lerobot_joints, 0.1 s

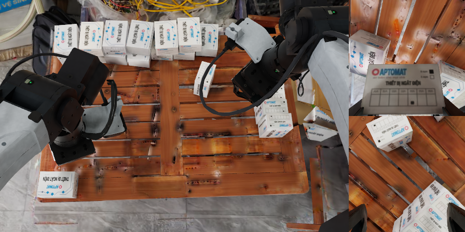R joints 8 106 94 -66 -12 -43, 387 -137 141, 17 25 -95, 80 -60 -1, 76. L joints -17 83 62 -70 -14 45, 236 201 109, 6 23 -97, -87 -46 -17, 50. Camera 100 -15 703, 32 3 -95, 10 -99 0
{"right_j1.pos": 8.3, "right_j2.pos": 106.3, "right_j3.pos": 94.2, "right_j4.pos": -65.8, "right_j5.pos": -12.5, "right_j6.pos": -43.2, "right_grip.pos": 78, "left_j1.pos": -16.5, "left_j2.pos": 82.5, "left_j3.pos": 61.8, "left_j4.pos": -69.7, "left_j5.pos": -13.7, "left_j6.pos": 45.1, "left_grip.pos": 51}

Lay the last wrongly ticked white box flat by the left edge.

{"right_j1.pos": 10.6, "right_j2.pos": 111.7, "right_j3.pos": 101.6, "right_j4.pos": -68.7, "right_j5.pos": -15.2, "right_j6.pos": -51.3, "right_grip.pos": 78, "left_j1.pos": -17.1, "left_j2.pos": 85.9, "left_j3.pos": 62.0, "left_j4.pos": -71.8, "left_j5.pos": -20.5, "left_j6.pos": 51.5, "left_grip.pos": 9}
